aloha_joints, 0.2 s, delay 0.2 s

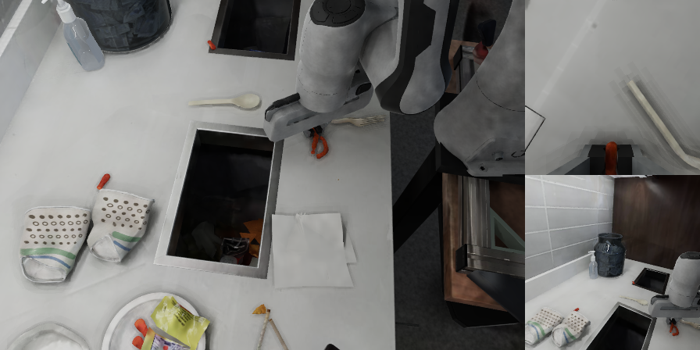R joints 12 22 -10 -167 -23 189 126, 296 44 11, 0 0 -100, -82 -57 0, 8. Camera 312 501 667, 8 -46 -88, -98 -18 0
[0.215, 0.381, -0.169, -2.918, -0.402, 3.304, 2.201, 0.10]

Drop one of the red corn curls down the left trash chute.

[0.159, 0.279, -0.117, -2.944, -0.416, 3.227, 2.209, 0.01]
